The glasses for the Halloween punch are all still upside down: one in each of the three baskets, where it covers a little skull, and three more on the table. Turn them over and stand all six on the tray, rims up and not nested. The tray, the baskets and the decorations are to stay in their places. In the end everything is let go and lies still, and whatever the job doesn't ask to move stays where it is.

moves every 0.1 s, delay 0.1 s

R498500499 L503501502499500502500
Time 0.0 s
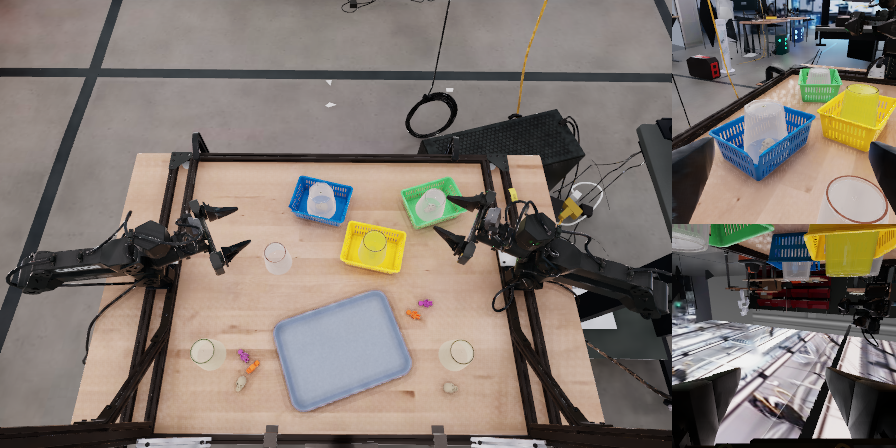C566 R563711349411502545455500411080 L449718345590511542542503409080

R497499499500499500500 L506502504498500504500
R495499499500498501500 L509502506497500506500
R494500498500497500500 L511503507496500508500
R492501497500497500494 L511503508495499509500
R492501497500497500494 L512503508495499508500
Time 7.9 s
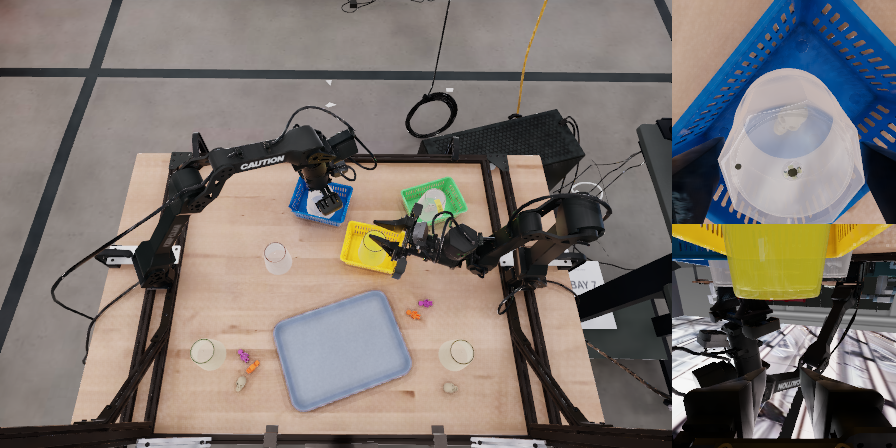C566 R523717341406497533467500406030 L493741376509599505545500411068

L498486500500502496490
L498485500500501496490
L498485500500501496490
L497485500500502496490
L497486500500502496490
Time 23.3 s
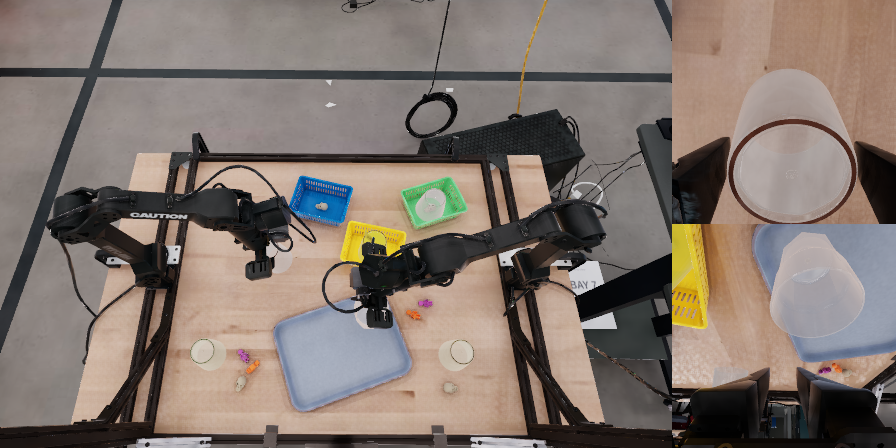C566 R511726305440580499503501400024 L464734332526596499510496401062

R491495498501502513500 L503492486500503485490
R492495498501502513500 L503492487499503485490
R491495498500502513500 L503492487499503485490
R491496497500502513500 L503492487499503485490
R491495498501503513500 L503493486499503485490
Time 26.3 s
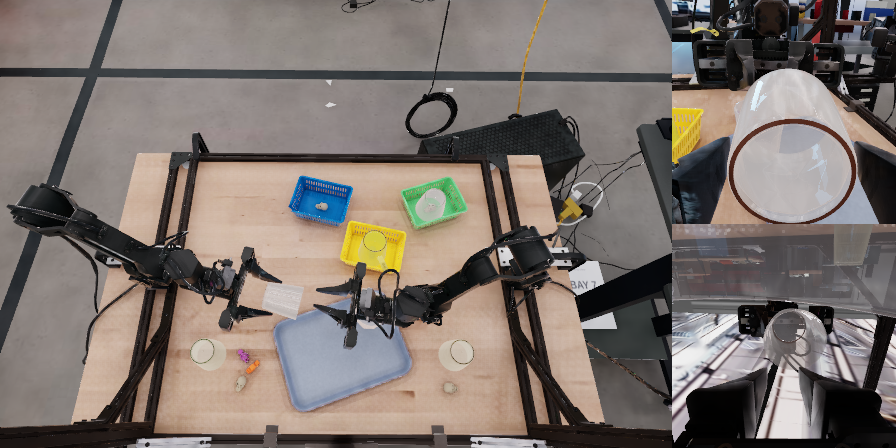C566 R491714300402490516484500401028 L471718301597509478478497402062

R498499500500501502500 L501499497500501497490
R498499500500500502500 L501499497499501496490
R498498500500500503500 L501497496499501495490
R498499499500500503500 L501497496500501495490
R498498499500501503500 L500498496500501495490
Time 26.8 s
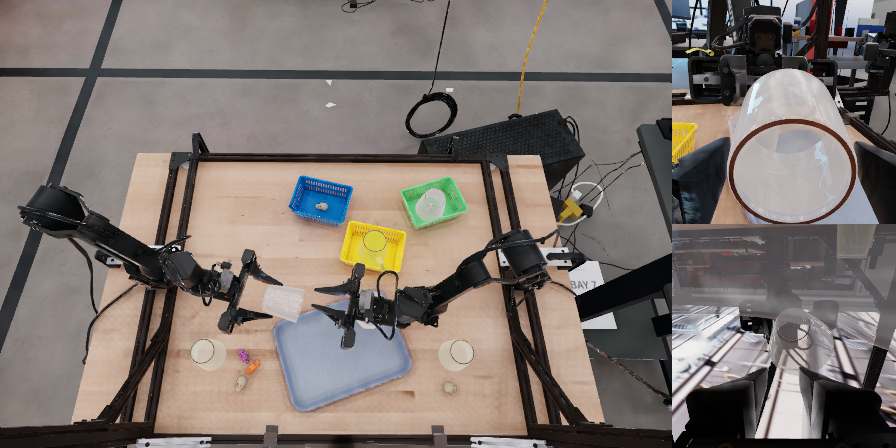C566 R491714300402486517483500401028 L471716299597503476476498403062

R498498500500501503500 L500498497500500496490
L500498496500500496490
R499499499500500502500 L501499496500501496490
L500498496500501496490
L500498498
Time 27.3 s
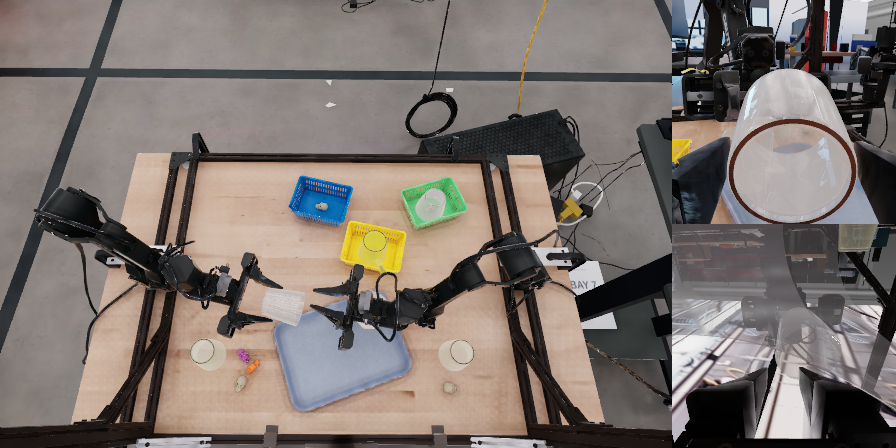C566 R490714300403482517482499402028 L472715297597495475475500403062

hold
hold
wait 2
R496500501
R492500502
R489501504501500501500
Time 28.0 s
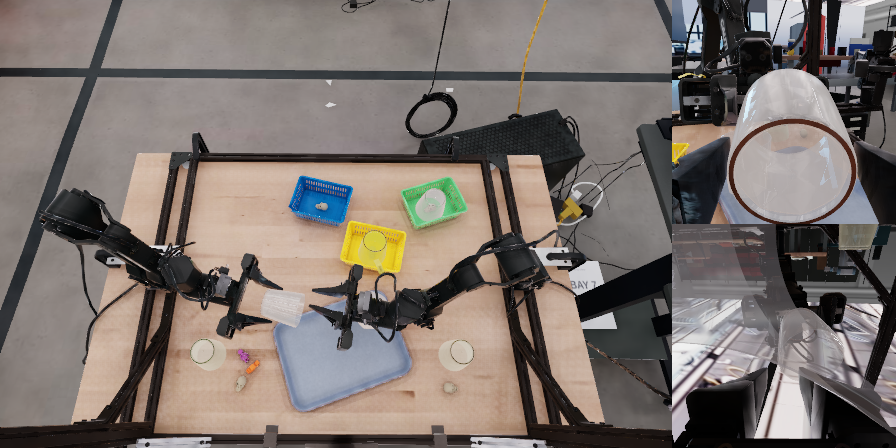C566 R489713300403481517482499402028 L471715297597494475475500403062

R488501504
R488500504
R488500503
R489500503
R490501502
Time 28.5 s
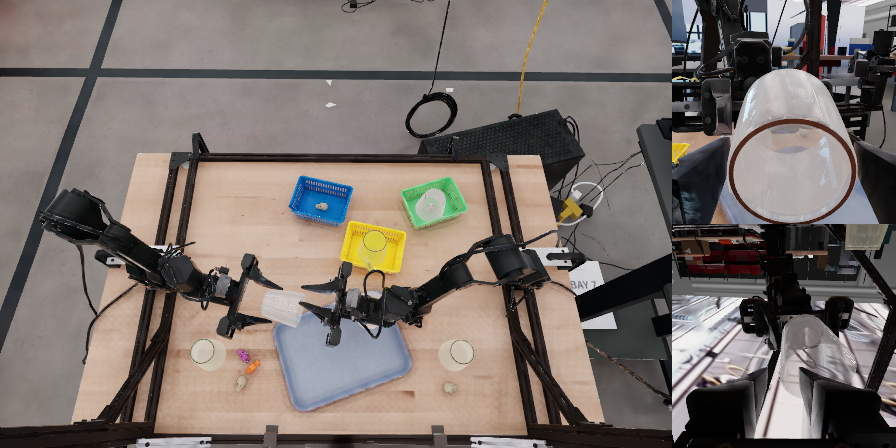C566 R483714302403481517482500402028 L471715297597494475475500403062

R494500502499500500472
R498501500500500500472
R500500500500500500484
hold
hold
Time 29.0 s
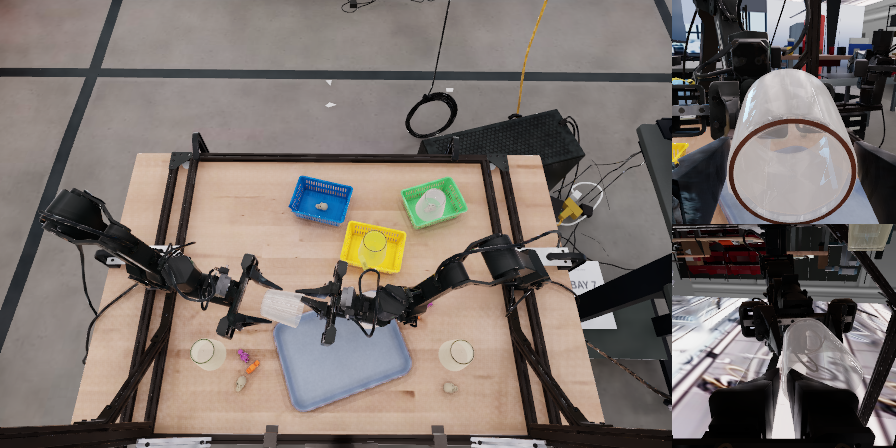C566 R481714302403481517482500402004 L471715297597494475475500403062

hold
L500500500500500500519
L500500500500500500519
L501500501500500499516
hold
hold
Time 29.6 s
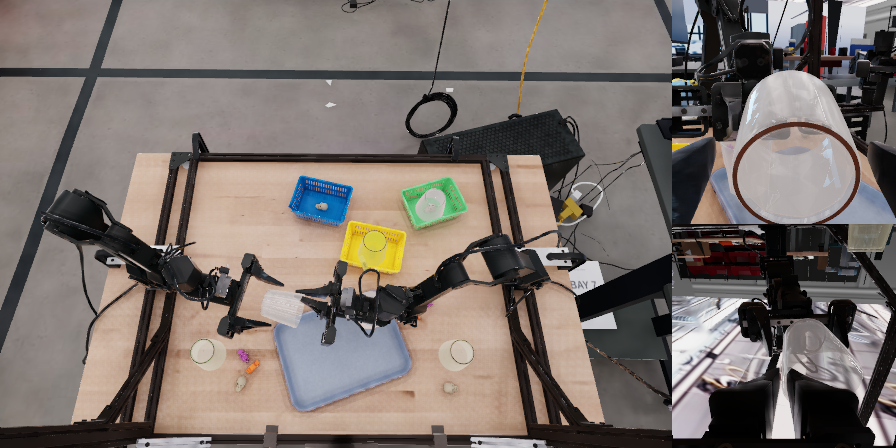C566 R481714302403481517482500402004 L472715297597493475475500403079

hold
hold
R504499499 L495500501
R509500498 L491500502
R512500496 L488501503
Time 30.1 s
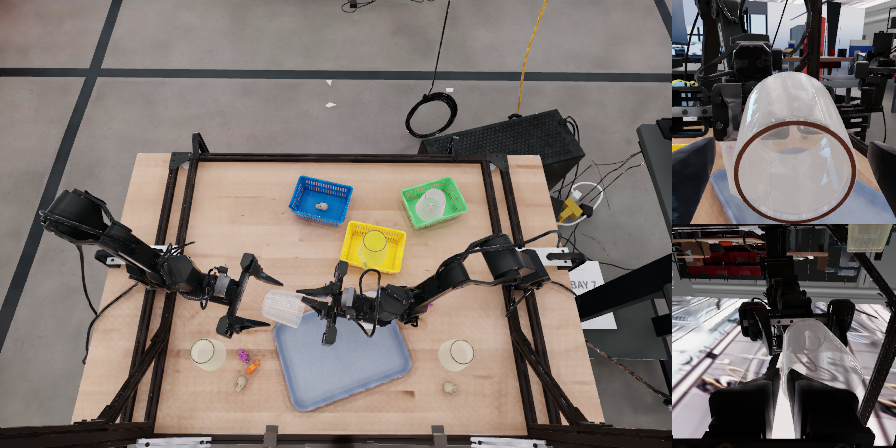C566 R482714302403481517483500402004 L470715297596493475475500403079

R513500496500500499497 L487501503500500501500
R512503494500498494497 L487502500503501505500
R509505493500497490497 L487505497505503508500
R508508491501495485497 L487508495507504511500
R507508490501495483497 L488507493509505513500
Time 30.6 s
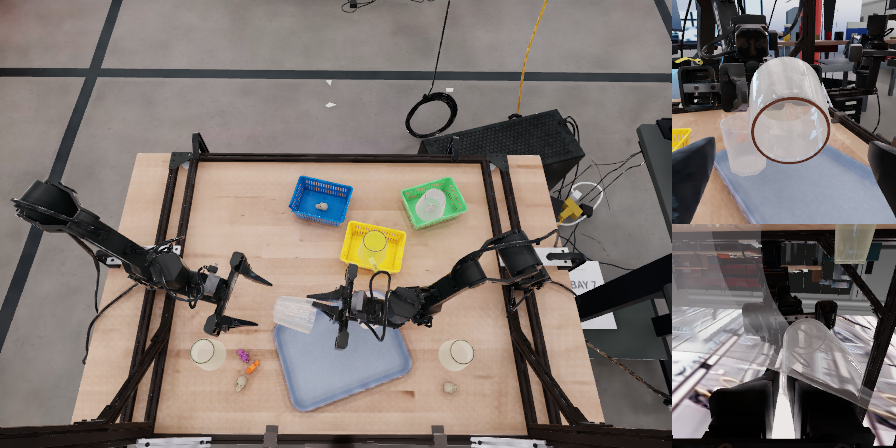C566 R487715299401490514485502401004 L464717297596502473472503404079

R507509490501494482497 L488505492509505513500
R507510490501494482497 L488506492509505513500
R508510490501494482497 L488506492509505513500
R508508489500495482497 L489506493509505513500
R508508489500495482497 L489506493508505513500
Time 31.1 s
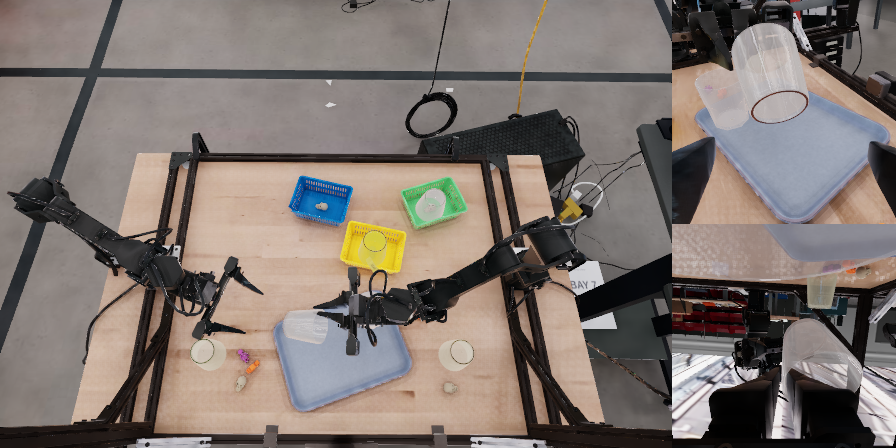C566 R491720294402521504497506400004 L458720293590529467462510408079

R508508489501494482497 L489505493508505513500
R508508489501494482497 L489505492509505513500
R508508489501494482497 L489506492509505513500
R508508489501495482497 L489506493509504512500
R508508490501495482497 L489507493509504513500
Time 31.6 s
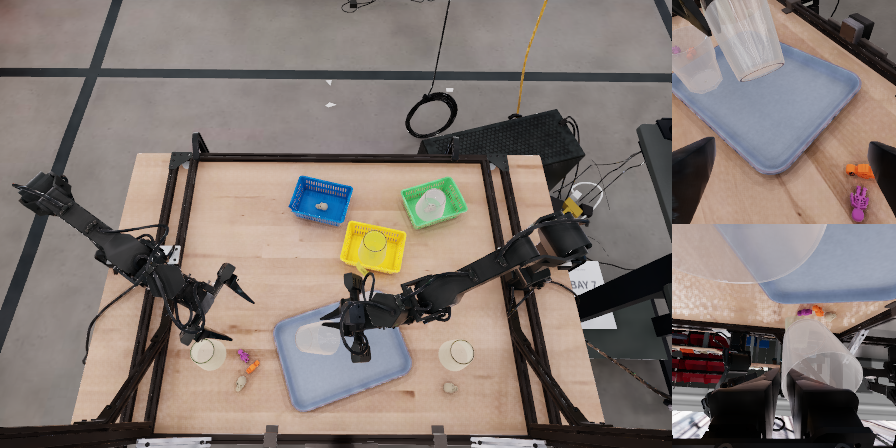C566 R495724289414551496509507401004 L452723290577553465452514414079

R509508489500494482497 L488507492508505513500
R509509489501494482497 L488506492508505513500
R508508490501494482497 L489506492508505513500
R508508490501494482497 L489507493509505513500
R509508490501494482497 L489507493508505513500
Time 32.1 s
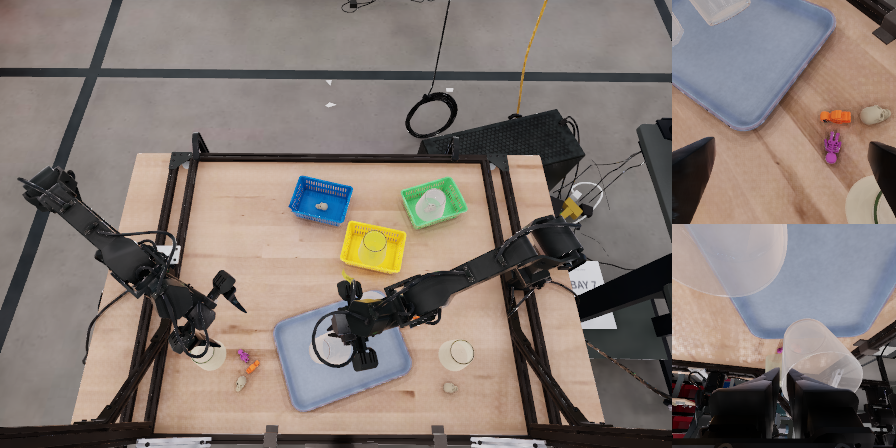C566 R499728283435575490520504402004 L446727286560574470441515420079

R509508490501495482497 L489506493508504512500
R509509490501495482497 L488507493508504512500
R509508489501494482497 L487507492509505513500
R509509490501494483497 L488506492508505512500
R508509491500495485497 L490505493507504511500
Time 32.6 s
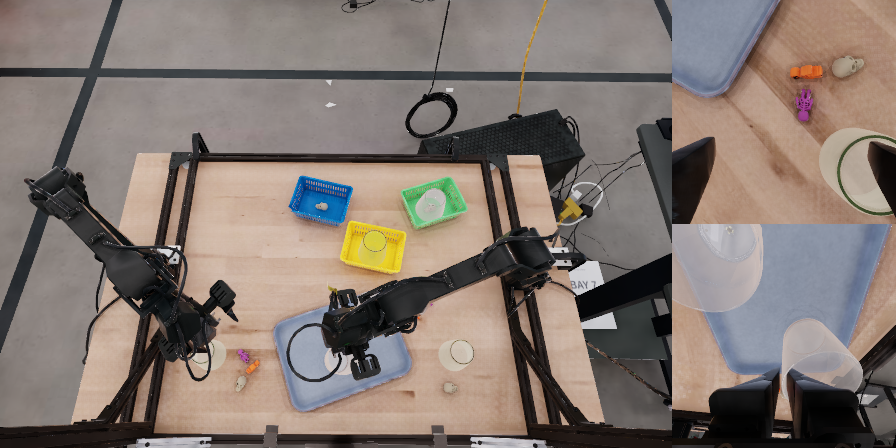C566 R504732278462592486530498404004 L440730283539589478432512428079

R505506494500497490497 L493505496505503508500
R504506496500498493497 L494504496505503507500
R502507497501498495497 L493504495505503507500
R503509497501498494497 L493504495505503508500
R502505498500499496497 L496503497503501505500
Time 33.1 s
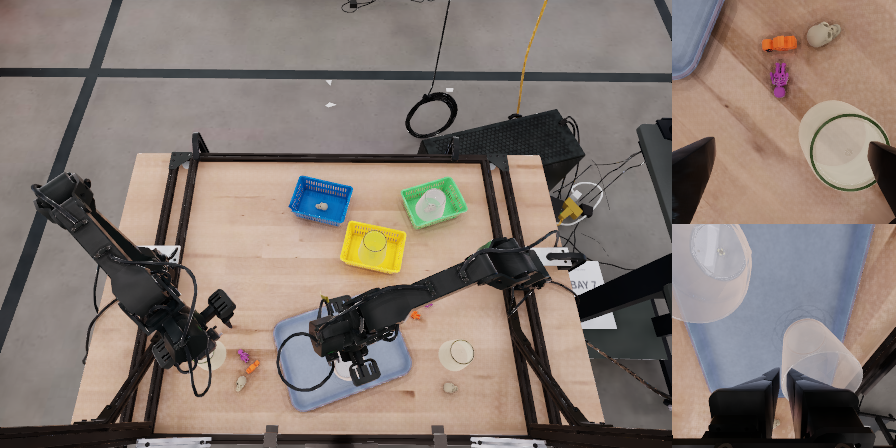C566 R506736276478596485534493406004 L436732281525596486427509433079

R501504498 L497503497503501504500
R499505500 L496503496503501505500
R499507500 L495502497503502505500
R500507500 L495503497503502505500
R501506500 L496502497502502504500
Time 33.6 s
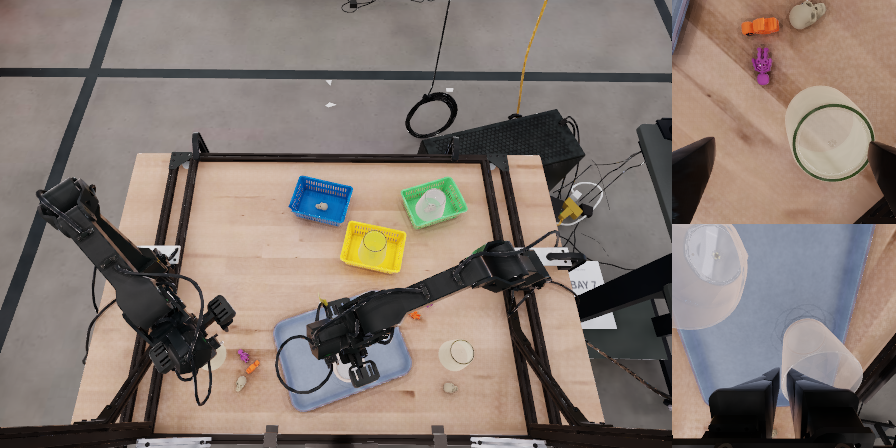C566 R506739275480597485534492406004 L433733280516598491424506435079

R500505500 L497502497502502504500
R500504500 L497502497502501504500
R500504499 L497502497503501504500
R500504500 L497502497503501504500
R500505500 L497503497502502504500
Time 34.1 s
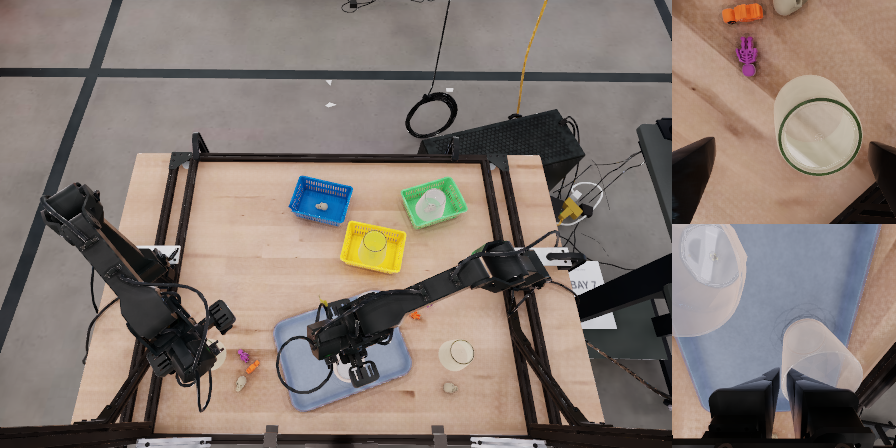C566 R506741276480597485534492406004 L432734279509599495422504437079

R500505500 L497503497502502503500
R500503500 L498502498
R500503500 L498501498501500502500
R500504500 L499501498502500503500
R500506500 L498501498502501503500
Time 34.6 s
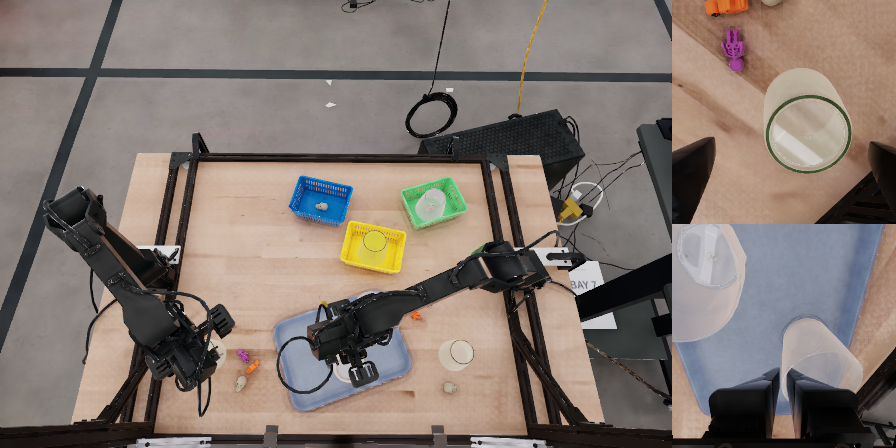C566 R506743276480597485534492406004 L430735278504600498421502439079

R500506500 L498501498
R500503500 L500501498
hold
hold
hold
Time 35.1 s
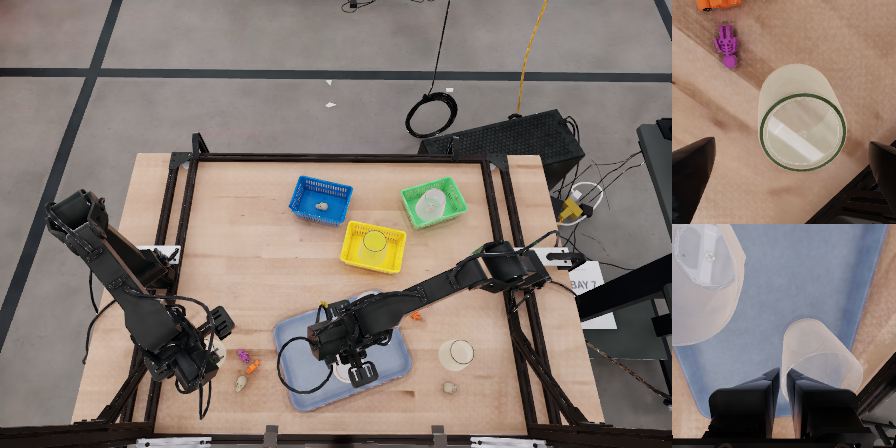C566 R506744275480597485534492406004 L429735277501600499420501439079

R500501500500500500515 L498504498
R501501500500500500515 L496507498
R500501500500500500512 L495510498
L496511498
R500497501 L498513499
R500494500 L499513500
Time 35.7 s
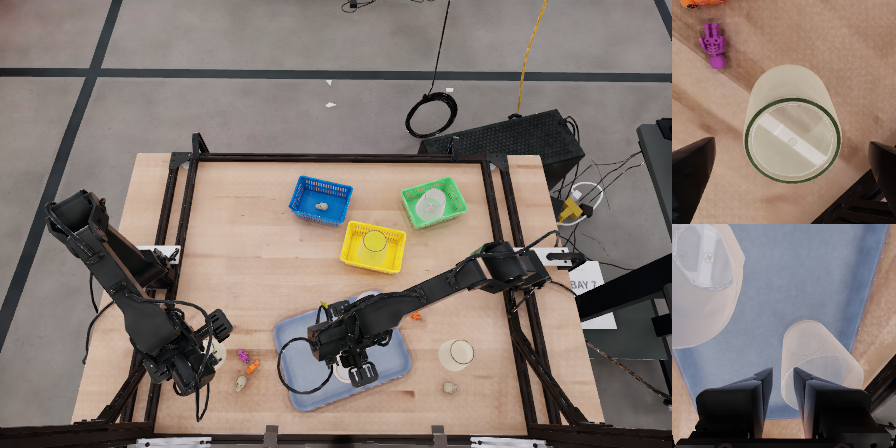C566 R506744275480597485534492406018 L428739276502600499420501440079

R500492500500500502500 L500514500
R500491500 L500514501
R501491501500500502500 L500512501
R501490500 L500510500
R500490500500501502500 L500506500501500501460
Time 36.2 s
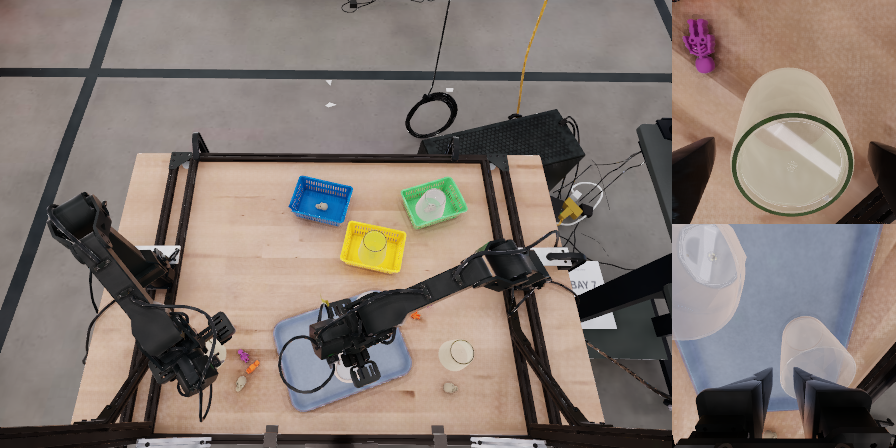C566 R507741275478596484534492406018 L428745276502600499420501440079

R500491500 L500502500501500501460
R500490501499501503500 L500500500500500500460
R501490500499501503500 L500501500500500500460
R501492500499501504500 L500501500500500500460
R500492501500502505500 L500500501500500500460
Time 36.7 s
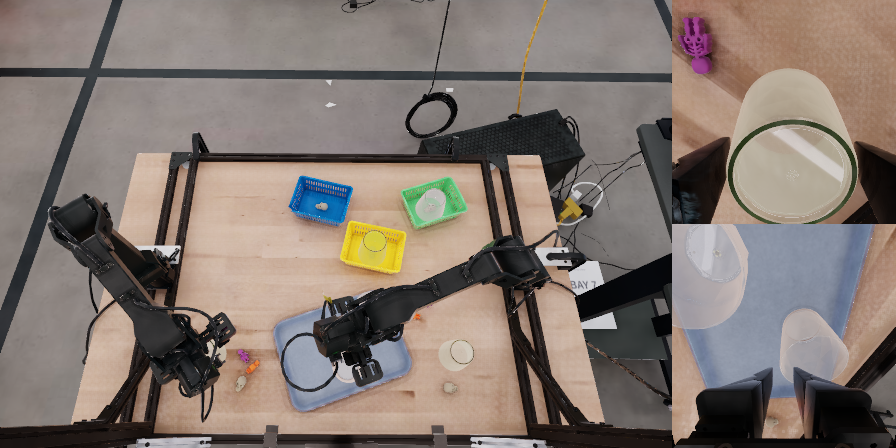C566 R507736276474595484533493406018 L428746276501600500420500440062

R500491500499502507500 L500495500
R501491501499503508500 L499491500
R501493500499502507500 L500487500
R501494501500502506500 L500486500
R500495500500502506500 L500485500
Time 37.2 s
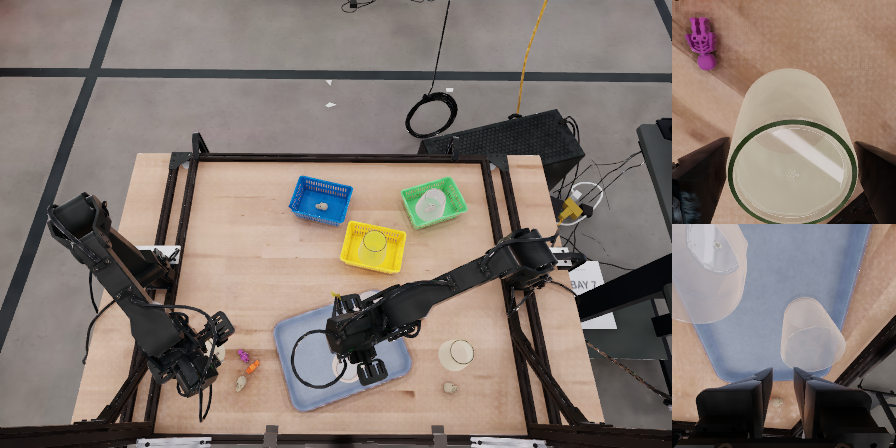C566 R507732276463592484531496405018 L427743277501600500420500440062

R500496500499502506500 L500485500
R500496500499502506500 L502486500499499498490
R501495500499502507500 L504487500498499497490
R500492501499503509505 L507487500497498494490
R499492501499503511505 L510488499495497492490
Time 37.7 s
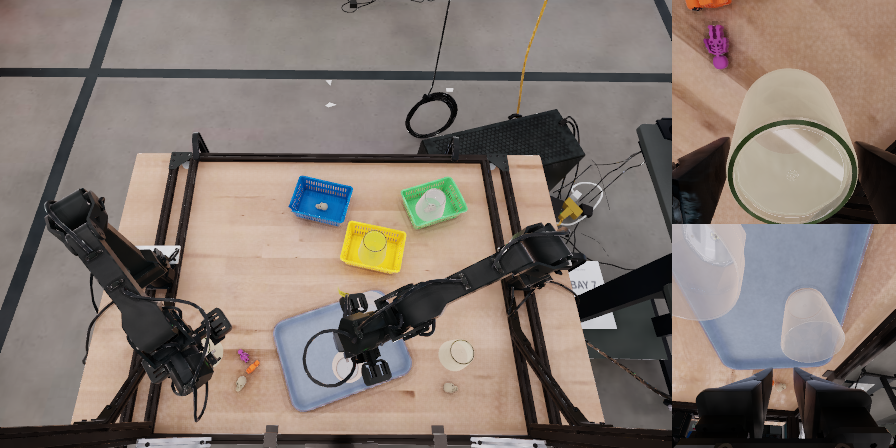C566 R507730276452587484528498404018 L428736276503600498421501439062

R498491502498504511505 L512490499494496490490
R498490502498504512500 L513491499494495490490
R498490501498504512500 L513492499494495489490
R498491501499504512500 L514492499494495489490
R497491501499503511500 L513493499494495489490
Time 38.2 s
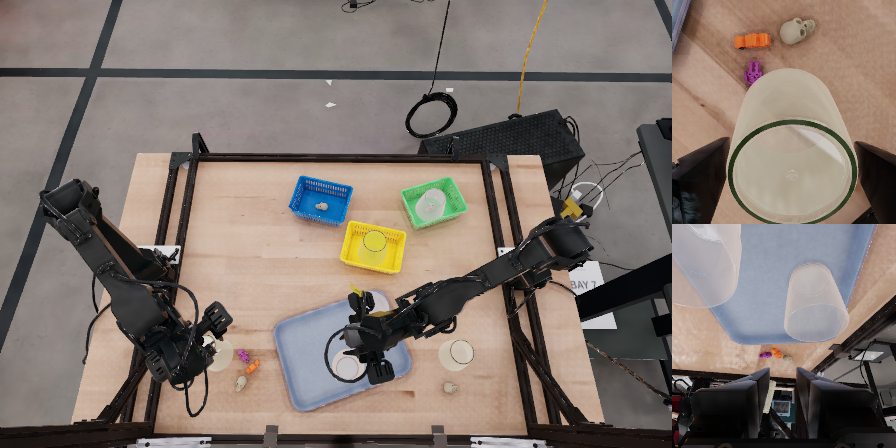C566 R506725277435575486522501402024 L434732276521597489426508433062

R497491501499503511500 L514492499493495488490
R496490501498503511500 L514492499493495488490
R496491502499504511500 L514493500494495489490
R496490502499504511500 L514492499493495489490
R496491502499504511500 L514493499493495489490
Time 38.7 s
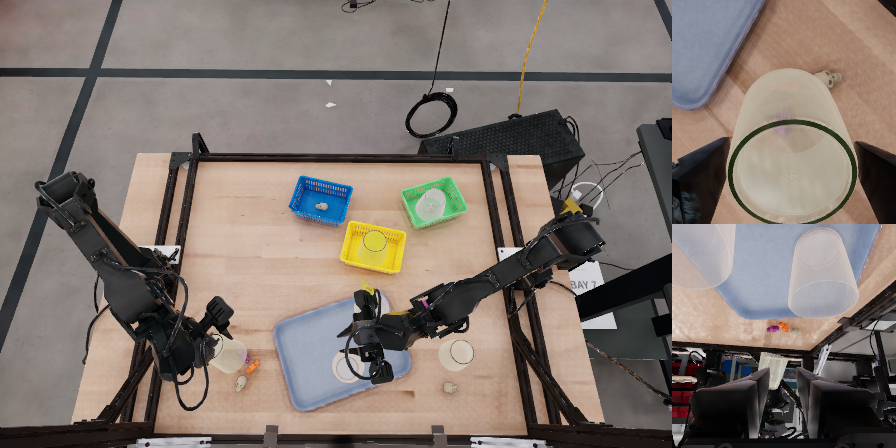C566 R504721277421561489516502401024 L441728275540589481434514426062

R495491501498503511500 L513492499493495488490
R495491501498503511500 L514492500494495488490
R495491502499503510500 L514492499494495488490
R495491502499503510500 L513492500493495489490
R495492501499503509500 L513493500493495489490
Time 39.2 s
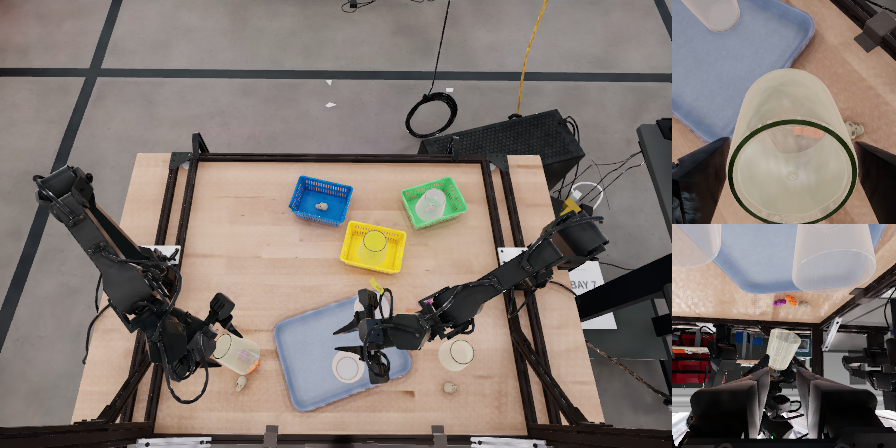C566 R502717278411545492510502401024 L448725275559577476444518419062

R494493502499503509500 L514492499493495489490
R494493502499503509500 L514492500493495489490
R495493501499503509500 L513492500493495488490
R495493501499503509505 L513492500493494488490
R494494502499503509505 L514492500494494488490
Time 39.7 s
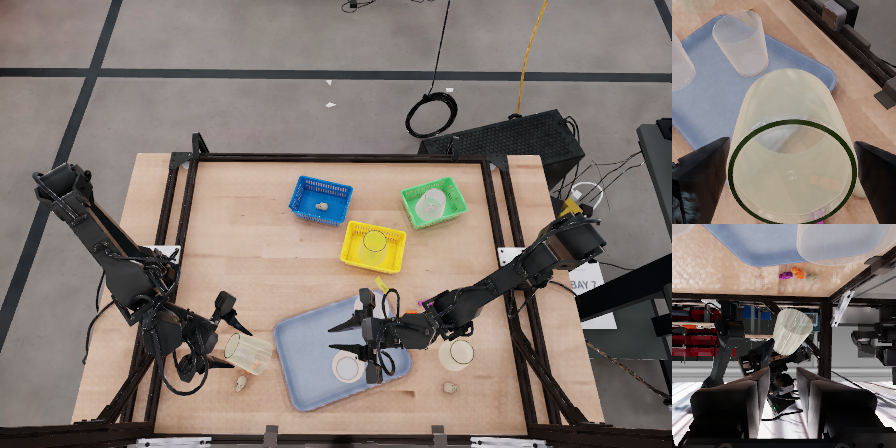C566 R499713278405530496505501400024 L455721275575561473455518413062

R494493502499502509500 L514492500494495489490
R494494502499502508500 L513492500493495489490
R494494501499502508500 L513492500493495489490
R494494502499503508500 L513492500494495488490
R495495502499502507500 L513492500494495488490
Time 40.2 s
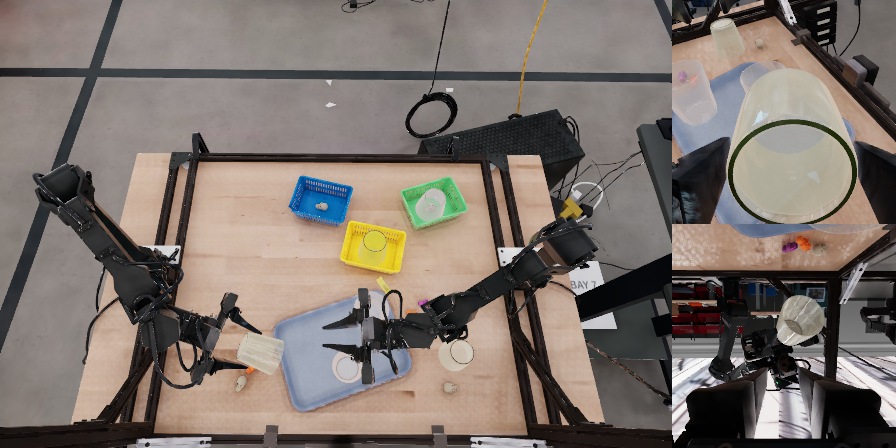C566 R496709279401515499501500400028 L461717274588541475466515407062

R496496501500502505500 L513493500494495489490
R498498501 L508495500496497493490
R498499501500501502500 L507496501496497494490
R498497500499500503500 L508496500496497493490
R499498499 L508496500496497493490
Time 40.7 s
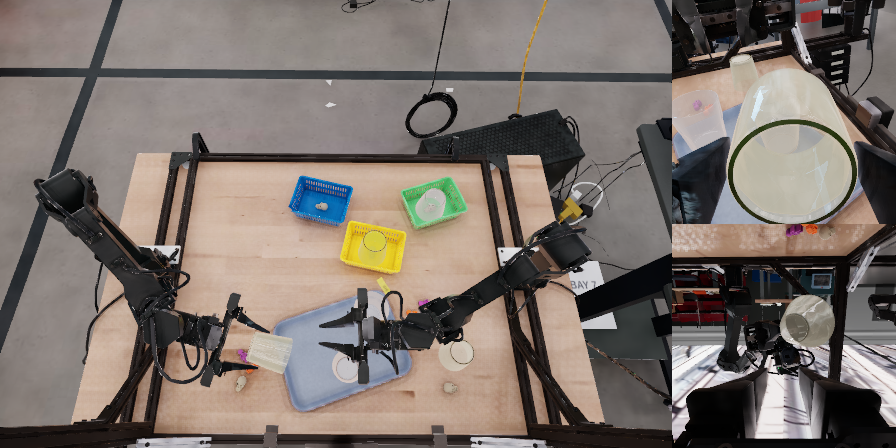C566 R494708280400509502498499400028 L466715274594525478474511404062

L508495500497497493490
L508495501496497493490
L508495501496497493490
L505497500497498495490
L505498500498498496490
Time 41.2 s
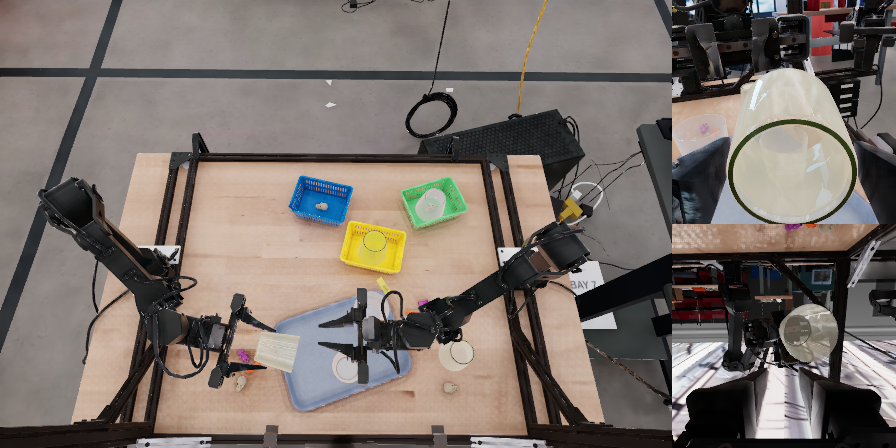C566 R494707280400507502498499400028 L470712274597512481480507402062

L505497500498498496490
L505497501497497495490
L505497501497498496490
L504497500497498496490
L503498500499499497490
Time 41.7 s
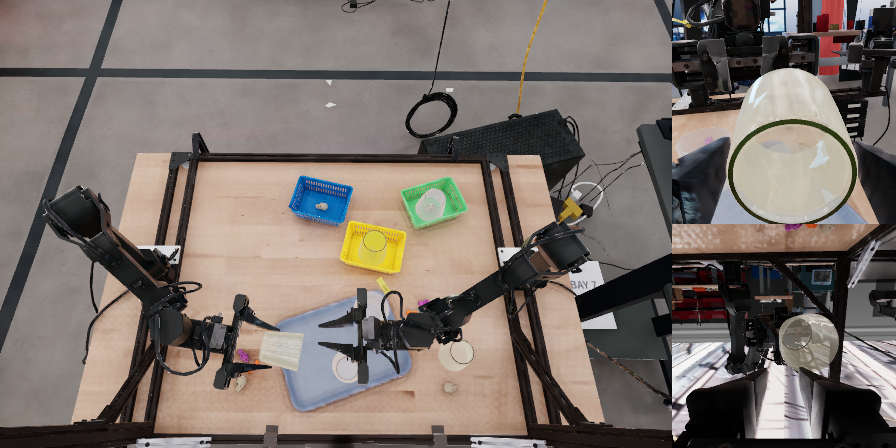C566 R494707280400507502498499400028 L473711274599504484484504401062

L503498500499499497490
L504498500498498497490
L504497500498498496490
L504497500498498496490
L504497500498499496490
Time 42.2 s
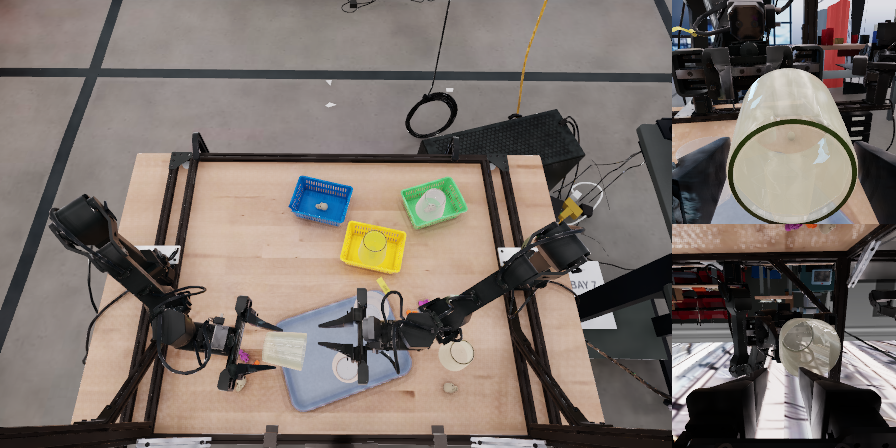C566 R494707280400507502498499400028 L474710274599498486487503401062

L502498500498499498490
L503498500499499498490
L504497500498498496490
L504497501498498496490
L502498500498499498490
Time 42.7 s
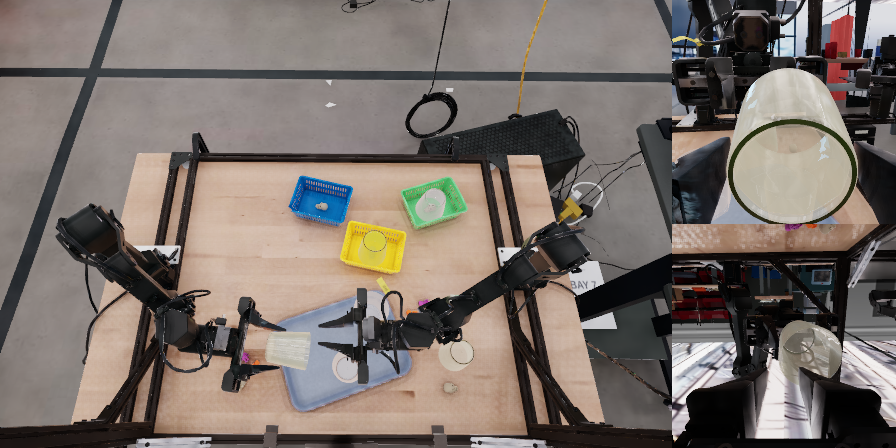C566 R494707280400507502498499400028 L476709274599493489489500401062

hold
hold
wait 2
R496500502500501501500
R492501501
R489501503
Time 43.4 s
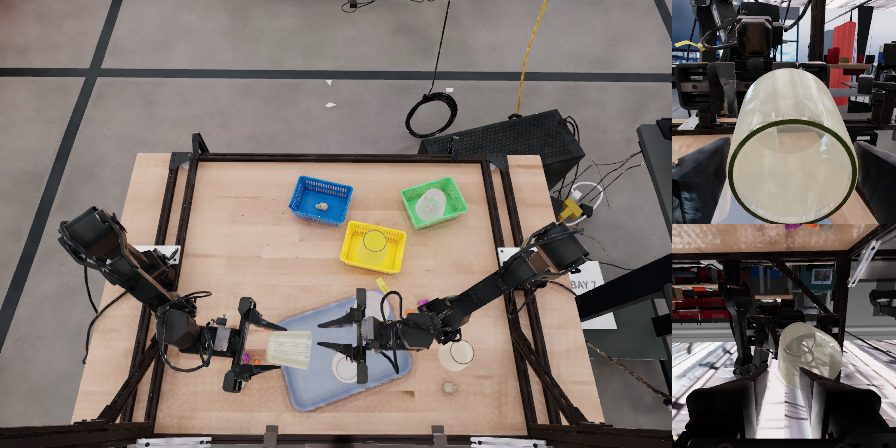C566 R493707280400507502498499400028 L477709274599491490490500401062

R488501502
R487501501
R487502501
R488502500
R490501501
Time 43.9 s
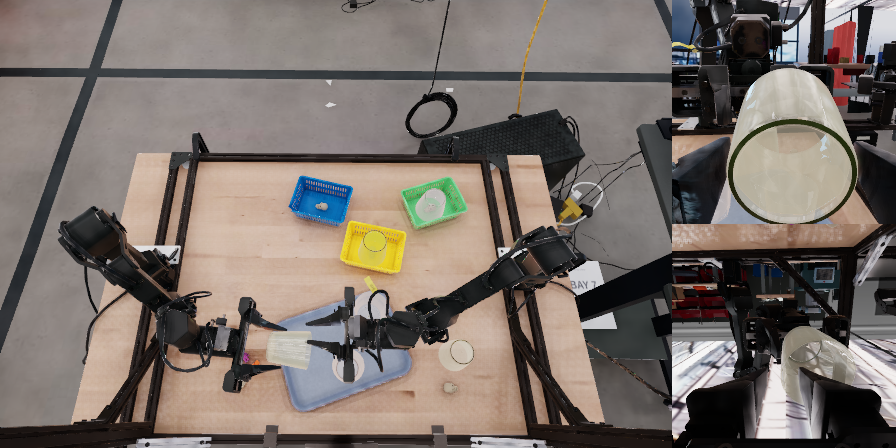C566 R487708281400506503497498400028 L477709274599491490490500401062

R494500500501500500473
R498500500501500500473
R500501501500500500484
hold
hold
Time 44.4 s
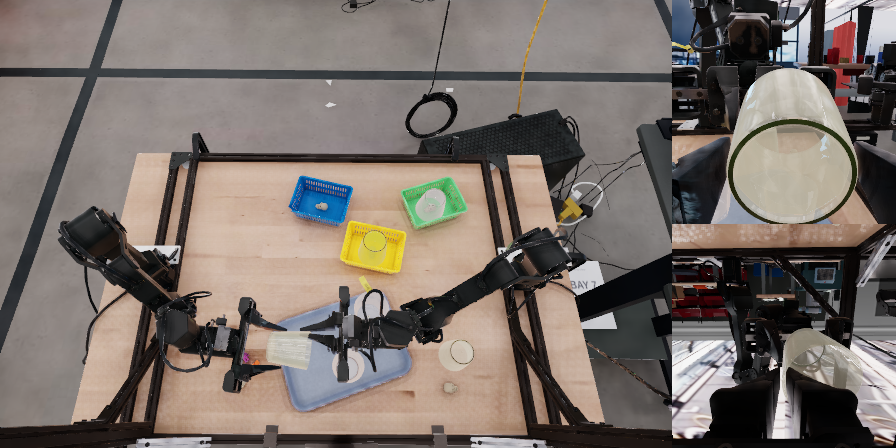C566 R485708281400506503497499400004 L477709274599491490490499401062

hold
L500500500501500500519
L500501500501500500519
L500499500500500499516
hold
hold
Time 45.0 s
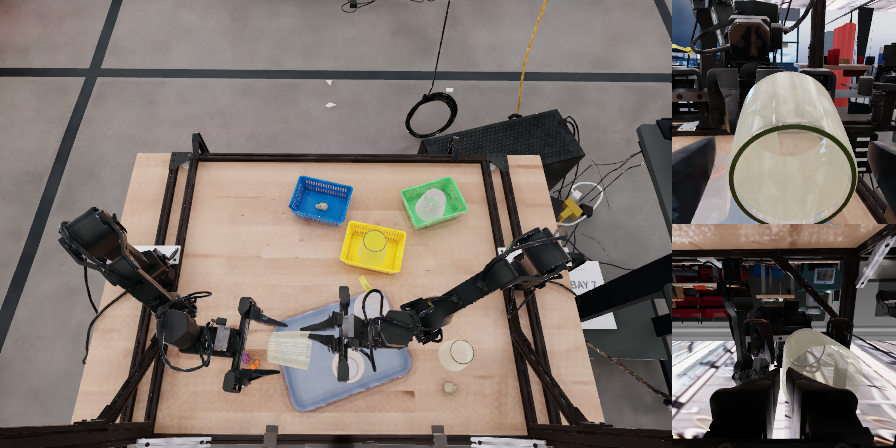C566 R485708281400506503497499400004 L477709274599491490490499401079

hold
hold
R505500500 L498500500
R509499498 L496501501
R513500498 L494501501
R514498498 L492500501
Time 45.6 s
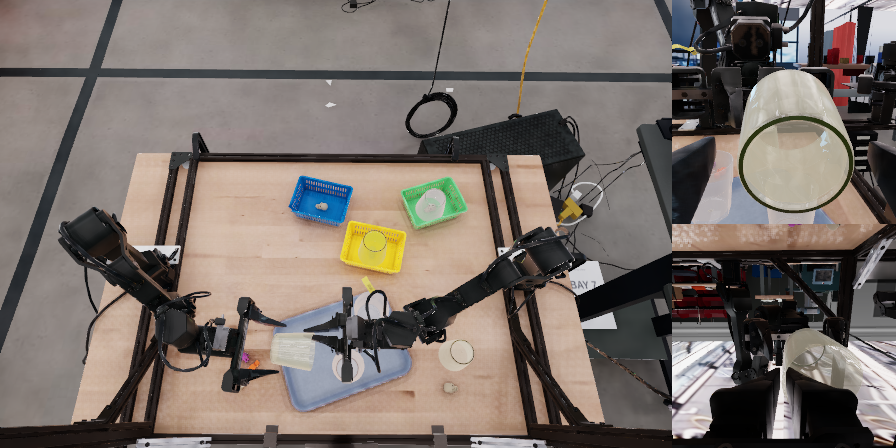C566 R487708280400507502498500400004 L476709274599491490490500401079

R513501499502497496498 L492500501
R511503499504495493498 L492501501
R512505500507492489498 L494500503
R513505499508490487498 L497500505499500501500
R513506499509489485498 L501501508500500501495
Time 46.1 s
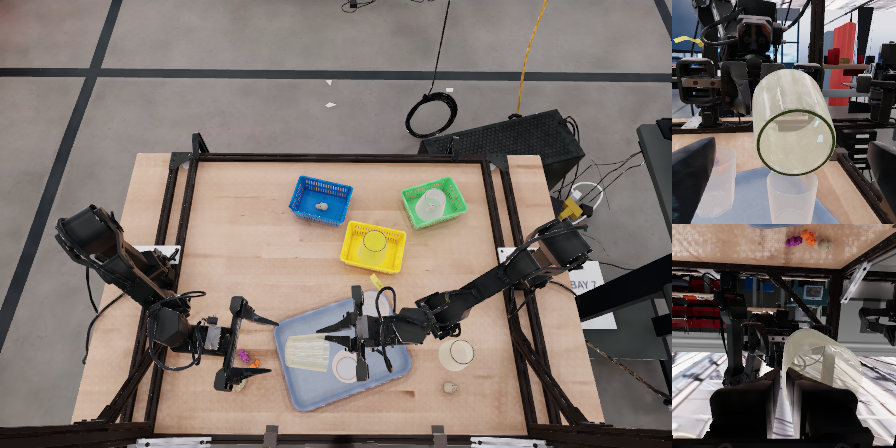C566 R494709280402518495506505400004 L472709275599491490490500400079

R513506499509489485498 L502501508500500501495
R514506500509489485498 L503501508500499500493
R514506500509490486498 L503500507
R514505499509490486498 L504500507500500500494
R514505499509489486498 L504500507
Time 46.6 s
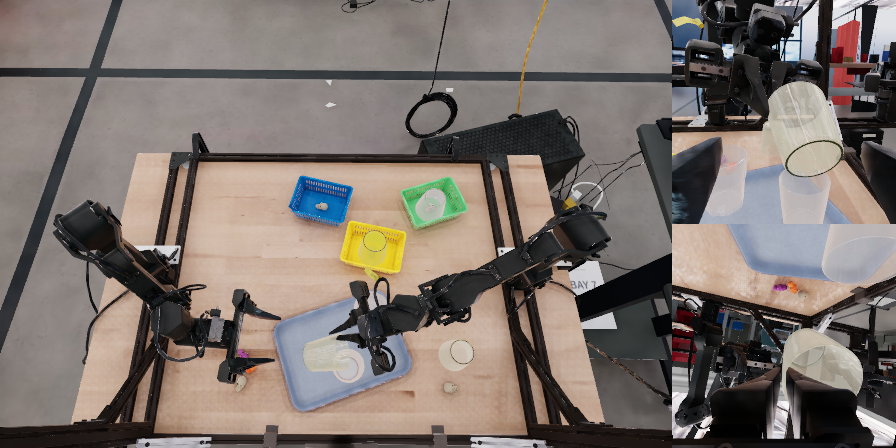C566 R501713280412544482527516405004 L474710279599492491491500400071

R513505500508489485498 L504500507500500501494
R513506500508489485498 L504500507
R514506499509489486498 L504500507500499500495
R514506499509489486498 L504500507
R514505500509489485498 L504500507500500500494
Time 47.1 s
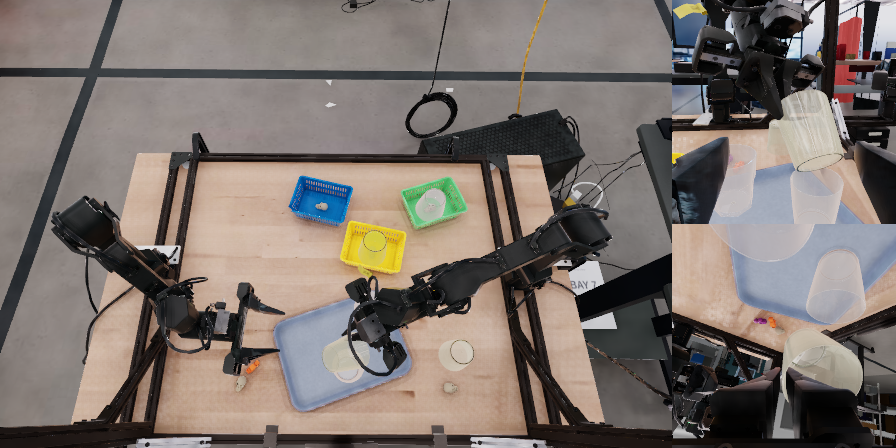C566 R507716280431568476549520415004 L476710282599493492492500400063

R514506501508490485498 L504501507
R515506500508490485498 L504500507500500500494
R515506500509489486498 L504500507
R515506500509489486498 L504500507500500500495
R514506500509489485498 L504500507
